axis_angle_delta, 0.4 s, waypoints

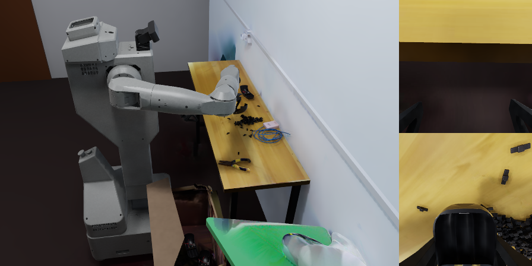R 552 50 88, 0 -21 -98, 66 74 -15, 53. L 366 252 -55, 78 1 -62, 2 -100 0, 89. Camera 133 -1592 1090, 12 82 -56, 99 -14 0

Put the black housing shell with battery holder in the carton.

right position: -10.9 -12.3 0.0; rotation: 0.25 -0.01 -0.97 12.5; gripper: 1.3
